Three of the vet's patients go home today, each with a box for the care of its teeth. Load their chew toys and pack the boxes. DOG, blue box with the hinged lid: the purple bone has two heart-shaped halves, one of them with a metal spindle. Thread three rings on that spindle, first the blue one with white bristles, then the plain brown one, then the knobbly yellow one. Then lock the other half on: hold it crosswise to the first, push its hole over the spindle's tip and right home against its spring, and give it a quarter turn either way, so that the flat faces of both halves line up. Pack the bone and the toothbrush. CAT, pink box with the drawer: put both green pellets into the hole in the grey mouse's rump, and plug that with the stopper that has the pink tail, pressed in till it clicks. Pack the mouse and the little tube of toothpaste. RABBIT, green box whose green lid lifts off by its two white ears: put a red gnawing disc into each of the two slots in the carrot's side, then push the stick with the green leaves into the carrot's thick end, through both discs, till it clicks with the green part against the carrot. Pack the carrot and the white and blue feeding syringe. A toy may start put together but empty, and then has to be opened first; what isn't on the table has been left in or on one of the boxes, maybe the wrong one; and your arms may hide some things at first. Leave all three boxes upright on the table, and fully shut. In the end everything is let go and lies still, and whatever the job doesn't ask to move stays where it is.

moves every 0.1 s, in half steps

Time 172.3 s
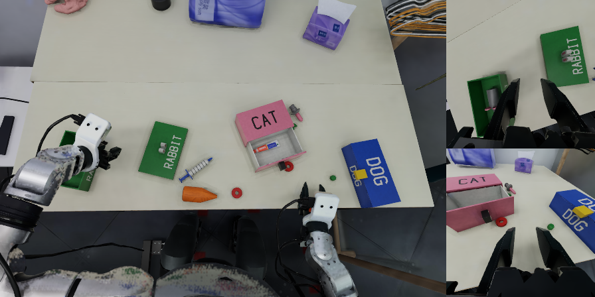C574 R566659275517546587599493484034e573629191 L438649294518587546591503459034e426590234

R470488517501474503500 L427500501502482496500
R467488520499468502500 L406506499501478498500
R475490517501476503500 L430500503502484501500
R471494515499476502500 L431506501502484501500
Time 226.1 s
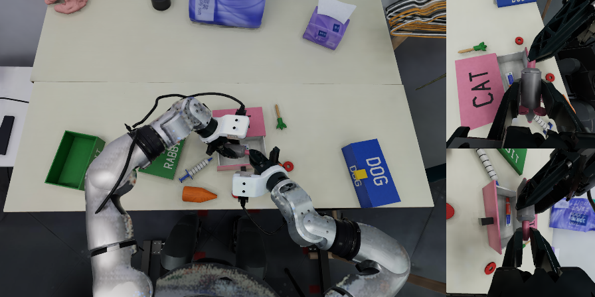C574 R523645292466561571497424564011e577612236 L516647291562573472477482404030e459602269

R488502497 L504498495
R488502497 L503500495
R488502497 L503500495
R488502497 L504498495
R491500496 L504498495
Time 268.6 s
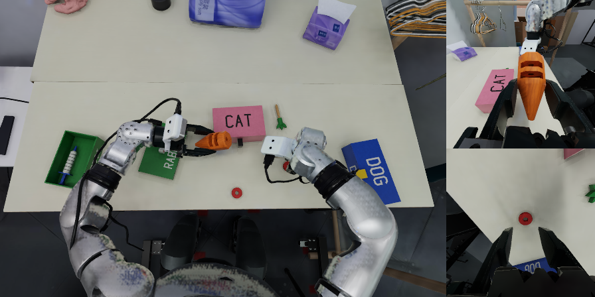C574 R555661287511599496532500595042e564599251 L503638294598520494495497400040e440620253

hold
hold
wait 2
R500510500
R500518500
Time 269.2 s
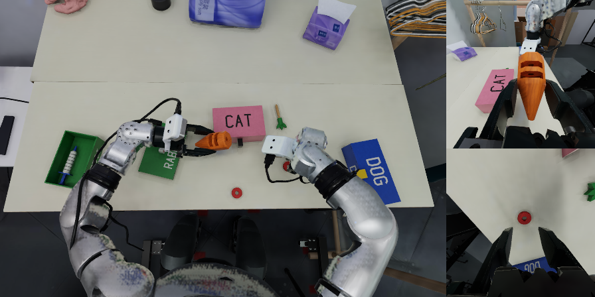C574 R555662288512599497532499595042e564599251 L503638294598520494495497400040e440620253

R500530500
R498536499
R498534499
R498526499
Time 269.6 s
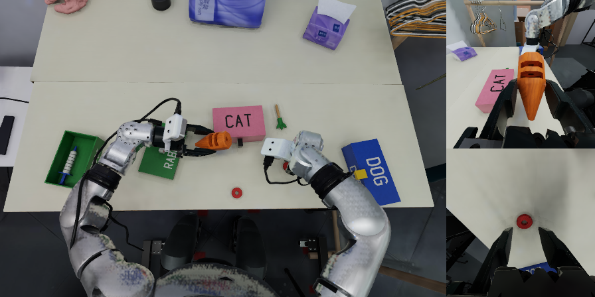C574 R556667288512599497533499594042e563602252 L503638294598520494495497400040e440620253

R498522499
R496520498
R496522498
R496520498
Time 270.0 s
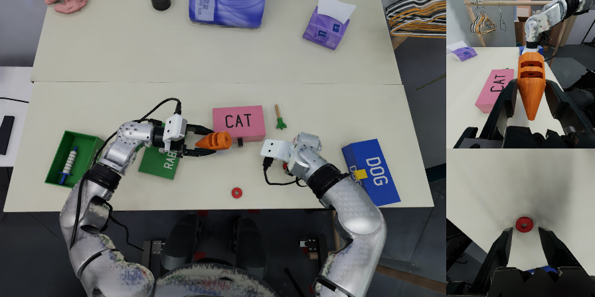C574 R556670288512599497533499594042e562604252 L503638294598520494495497400040e440620253

R496516498
R496514498
R495512497
R495508497
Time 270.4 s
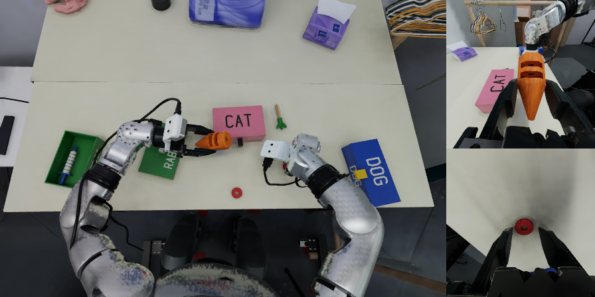C574 R557671288512599497533498594042e562605252 L503638294598520494495497400040e440620253

R495506497499500502493
R495506497499500502493
R493506497
R494506495
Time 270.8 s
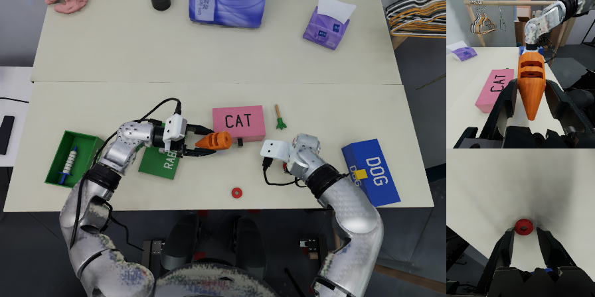C574 R556671288512599498533498594036e562605252 L503638294598520494495497400040e440620253

R495506496
R495506496
R497506497497498501464
R495506496497498501464
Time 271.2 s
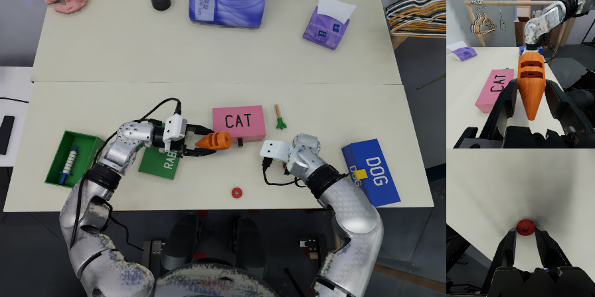C574 R556671288512599497533499594029e562605252 L503638294598520494495497400040e440620253

R498504499500498500472
R499504497500498500472
R498504499500498500472
R500504500
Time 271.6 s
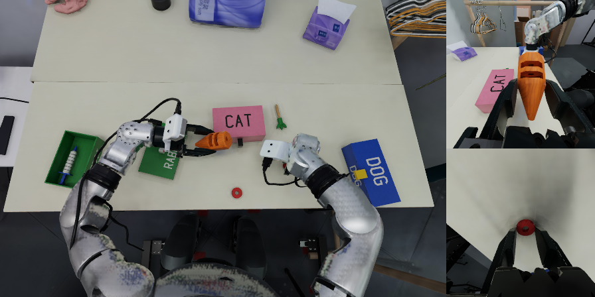C574 R556671288512599497533499594029e562605252 L503638294598520494495497400040e440620253

R501504498
R498504499
R499504497
R501504498
R499504497
R501504498
R501504498
R501504498
R501504498
R501504498
R501504498
R501504498
R501494498
R501484498
R499464497
R502444501
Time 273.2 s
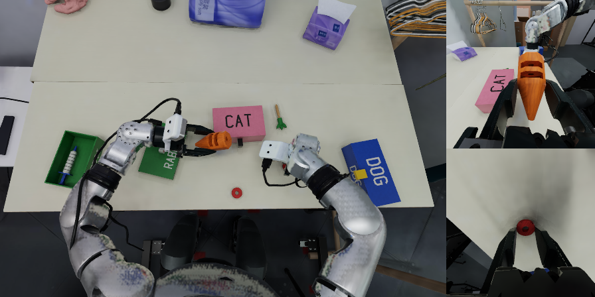C574 R555668288511599497531499595029e563603251 L503638294598520494495497400040e440620253

R484426506504500506490
R467422505503498512490
R438414506506494525490
R416408510509490533490
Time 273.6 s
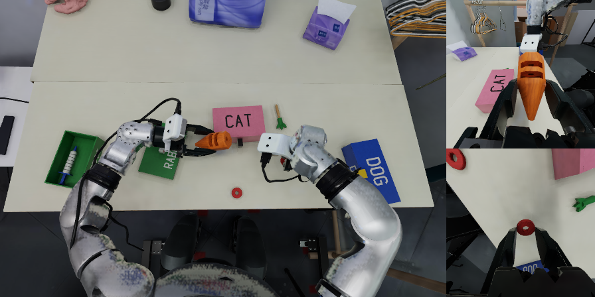C574 R549656289503600500528499596029e564596251 L503638294598520494495497400040e440620253

R406404512509488537490
R402402512508488539490
R404400513510488540490
R401400514510488540490
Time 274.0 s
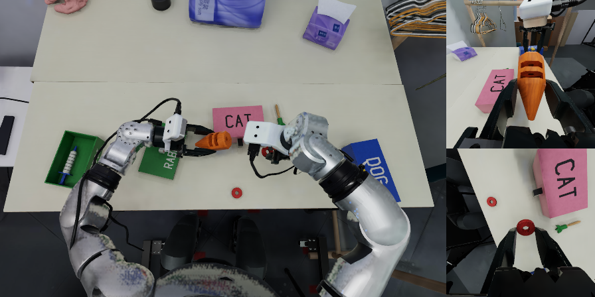C574 R532641291481598505521499598029e562590251 L503638294598520494495497400040e440620253

R401398514510488540490
R402398512510488540490
R405396511509488542490
R405396511509488542490
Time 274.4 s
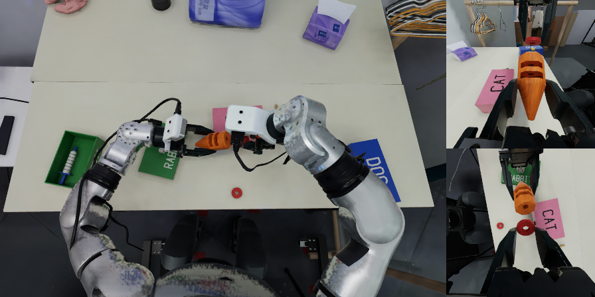C574 R518627293462592507514498599029e558587253 L503638294598520494495497400040e440620253

R409430511505488537490
R419462509502490529490
R439482507499492522490
R460500506498496514490
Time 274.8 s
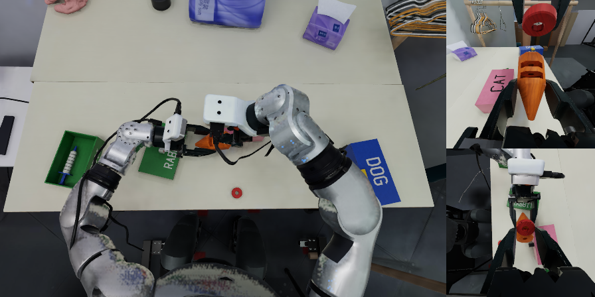C574 R502620295446584504507499600029e551587255 L503638294598520494495497400040e440620253

R472512503498498510490
R478514501498498508490
R480510500498498508490
R484504501497498505490
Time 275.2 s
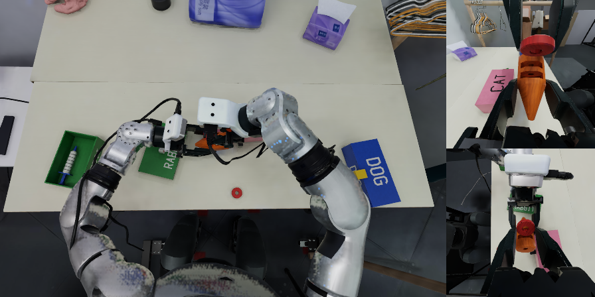C574 R498625295443582502506501600029e549590257 L503638294598520494495497400040e440620253

R486502502e491496500
R490500502
R496502500
R495502497501498503490
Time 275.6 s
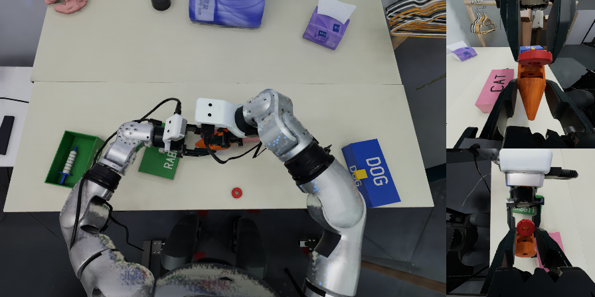C574 R497627295442582502506502600029e548591257 L503638294598520494495497400040e440620253

R496506498
hold
R498496499
R496492498
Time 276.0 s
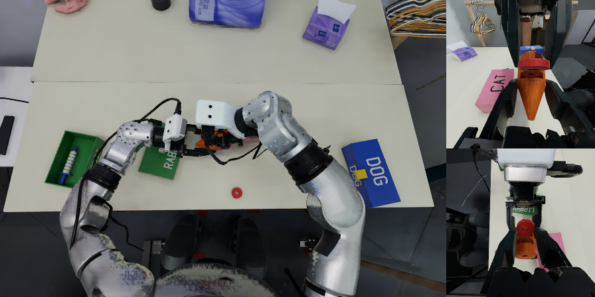C574 R497628295442581501505502600029e548592257 L503638294598520494495497400040e440620253

R499492497
R499492497
R500494500
R501494503
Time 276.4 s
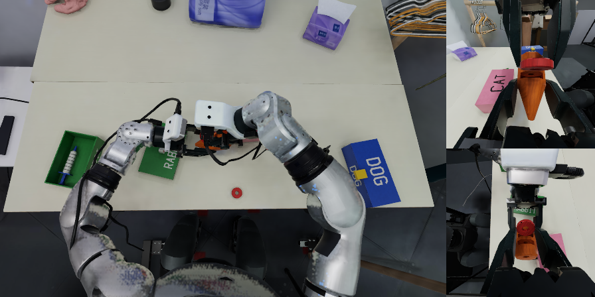C574 R496628295441581501504502600029e548591257 L503638294598520494495497400040e440620253

R501496503
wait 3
R500506500
R500510500497500501490
R501514498
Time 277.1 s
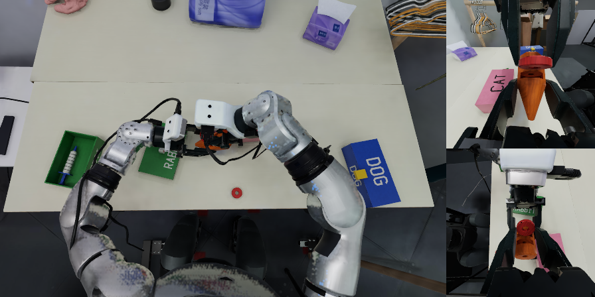C574 R496628295441581501505502600029e548591257 L503638294598520494495497400040e440620253

R503520499
R499520497498500504490
R495518497500500509490
R497510497501500518490
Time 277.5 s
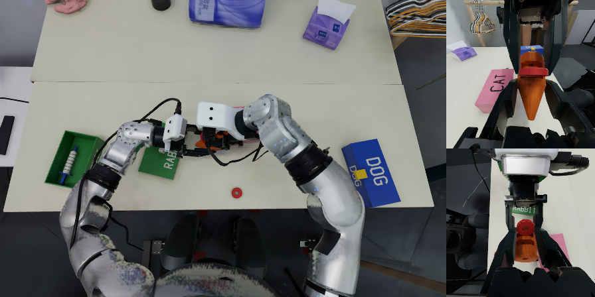C574 R497631295439579501506503600029e549594257 L503638294598520494495497400040e440620253

R503506499501500527490
R502500496501498531490
R499496497502498529490
R498494499502498519490
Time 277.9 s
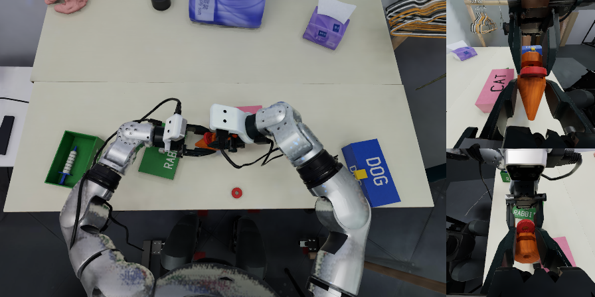C574 R498631295428569501505504600029e555599256 L503638294598520495495497400040e440620253

R498496499502498510490
hold
hold
hold
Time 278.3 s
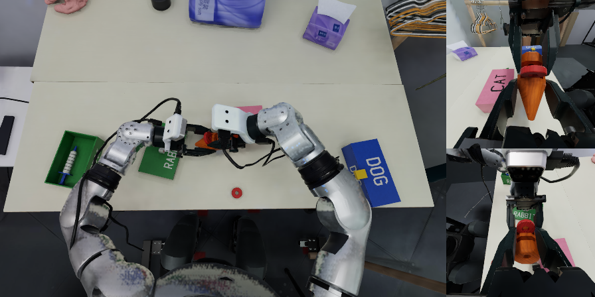C574 R498631295426567501505503600029e555599255 L503638294598520495495497400040e440620253

hold
hold
hold
hold
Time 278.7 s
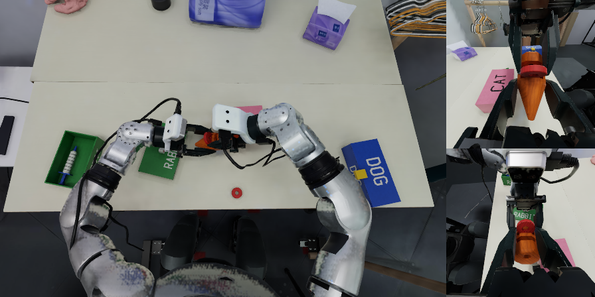C574 R497631295426567501505503600029e555600255 L503638294598520495495497400040e440620253

R498500499500500500514
R498500499500500500510
R500500500500500500507
hold
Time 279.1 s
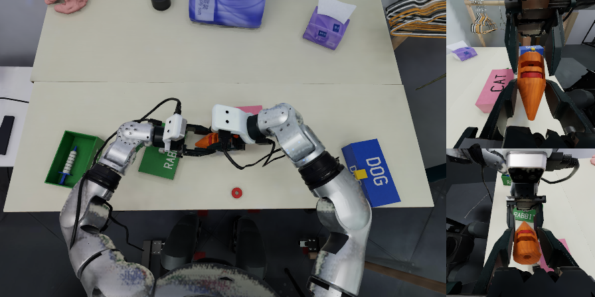C574 R497631295426567502505503600038e556600255 L503638294598520495495497400040e440620253

R502494501
R502488501
R506476501
R506464501
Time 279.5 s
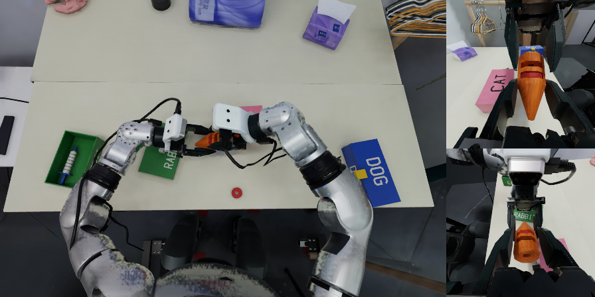C574 R498629295426567502505503600038e556598255 L503638294598520495495497400040e440620253

R511462481503496493500
R513464462505492485500
R516470437508486477500
R514478423509482471500
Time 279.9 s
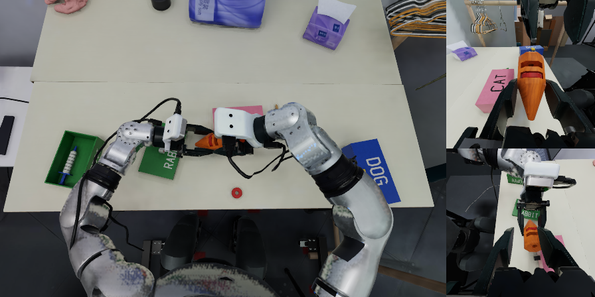C574 R501622288432573501500499600038e560593253 L503638294598520495495497400040e440620253

R513488433507484475500
R513492433508484473500
R517490431509486471500
R514492440509488476500
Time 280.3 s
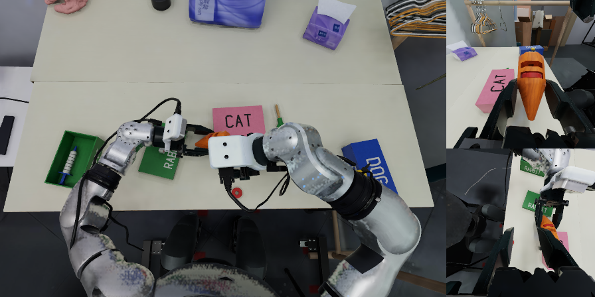C574 R504619276444583500489493599038e563586249 L503638294598520495495497400040e440620253

R518520451504492471500
R525544461505494465500
R530566474504498462500
R529580489502502463500
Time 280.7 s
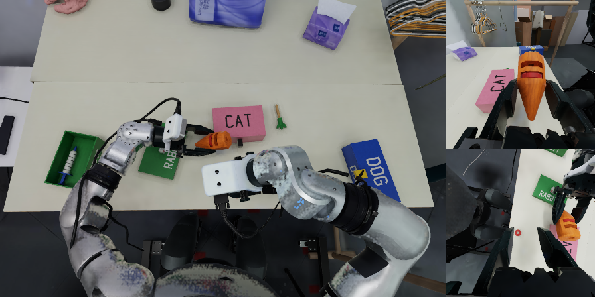C574 R507626269461592499483494598038e563584249 L503638294598520495495497400040e440620253

R526584501502506468500
R529586504502506468500
R531586505502506468500
R528584506504506467500
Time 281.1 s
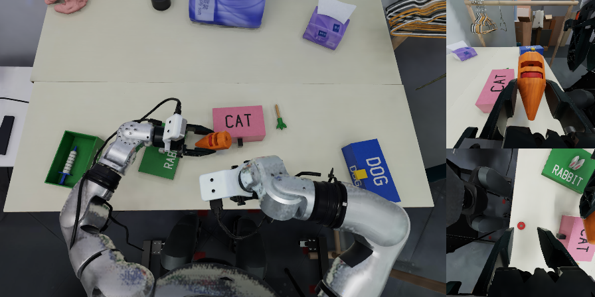C574 R511641268478598499484497599038e559588252 L503638294598520495495497400040e440620253

R528580506503506469500
R528570506504506471500
R525560507503506475500
R521544507504504482500
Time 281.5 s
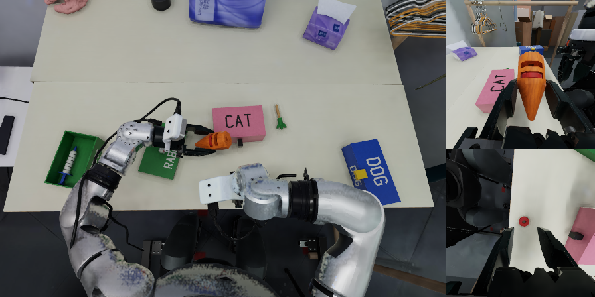C574 R514652267493600500485499599038e555592255 L503638294598520495495497400040e440620253

R518536508503504484500
R516532508504502486500
R513530506503502488500
R513524506502502490500
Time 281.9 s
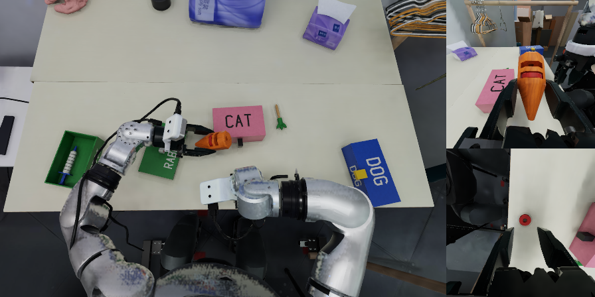C574 R516657267499600500486499599038e552595256 L503638294598520495495497400040e440620253

R511522505502502490500
R508516506502502492500
R508516506503502493500
R508516506503502493500
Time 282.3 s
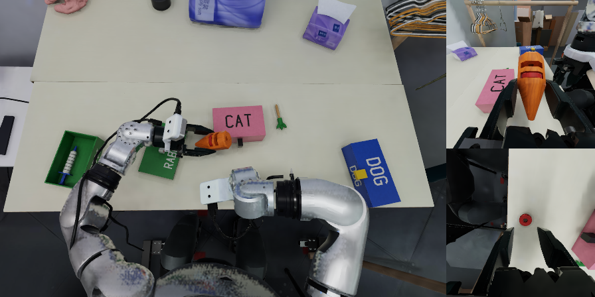C574 R517659267502600500486500599038e551596257 L503638294598520495495497400040e440620253

R509518504502500492500
R508514506503500495500
R506508505
R505506504
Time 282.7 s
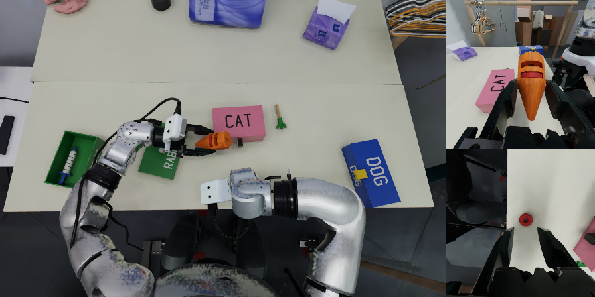C574 R517661268504600501487500599038e550597257 L503638294598520495495497400040e440620253

R505504504
R505504504
R505504504
R505504504
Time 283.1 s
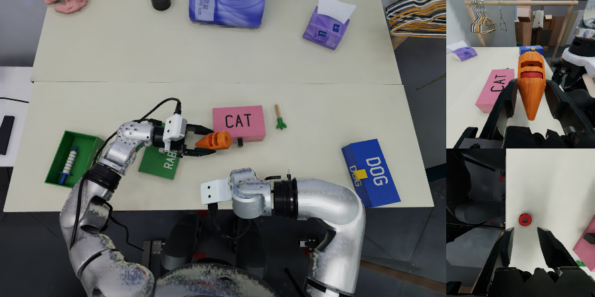C574 R517661268504600501486499599038e550597257 L503638294598520495495497400040e440620253

hold
hold
hold
hold
R500508500
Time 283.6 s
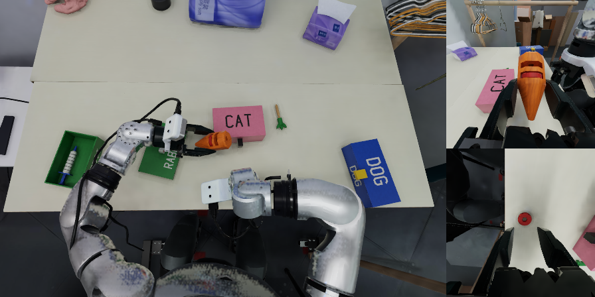C574 R518662268505600502486499599038e550598257 L503638294598520495495497400040e440620253

R500518500
R500528500
R499530502
R501528503
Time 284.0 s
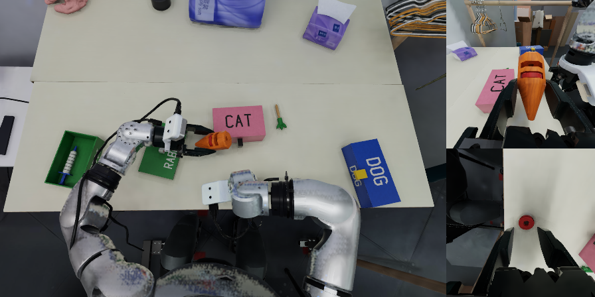C574 R518666268505600501487500599038e550601257 L503638294598520495495497400040e440620253

R500520504
R498516504
R499516502
R499518502
